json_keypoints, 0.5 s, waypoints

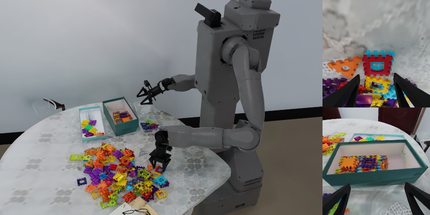R 449 -246 141, 93 -2 -37, -2 -100 0, 89. L 510 290 31, 13 12 -98, -66 75 0, 56. Camera 942 1492 1309, -29 -77 -56, -94 35 0
{"right": {"points": [338.1, -244.3, 186.0, 450.2, -191.6, 141.1, 448.4, -300.8, 141.0]}, "left": {"points": [494.3, 275.7, 148.8, 485.4, 318.8, 30.9, 535.4, 261.8, 30.7]}}

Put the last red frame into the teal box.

{"left": {"points": [496.2, 278.9, 136.5, 485.8, 322.4, 18.6, 537.0, 264.4, 18.0]}}
